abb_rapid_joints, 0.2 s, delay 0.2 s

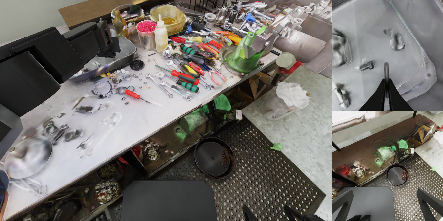R joints 73 3 -5 -136 -5 1 13, 180 -224 74, 77 -1 -64, -1 -100 0, 99. L joints 62 -19 -68 36 72 22 -50, 779 268 31, 40 4 -92, 15 -99 2, 5. Torso joints 18. Base. Camera 216 25 504, 49 -1 -87, 0 -100 1
T_ROB_R: MoveAbsJ [73.0,2.5,-4.9,-136.5,-5.4,1.0,13.3], vmax, fine, tool0;
T_ROB_R: g_MoveTo 99.2;
T_ROB_L: MoveAbsJ [61.9,-18.9,-67.7,35.7,71.8,22.5,-50.3], vmax, fine, tool0;
T_ROB_L: g_MoveTo 5.4;
Set_torso [17.6];
Set_base [0.0,0.0,0.0];

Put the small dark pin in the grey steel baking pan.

T_ROB_R: g_MoveTo 99.1;
T_ROB_L: MoveAbsJ [61.9,-18.5,-67.5,34.2,71.8,22.1,-50.2], vmax, fine, tool0;
T_ROB_L: g_MoveTo 1.4;
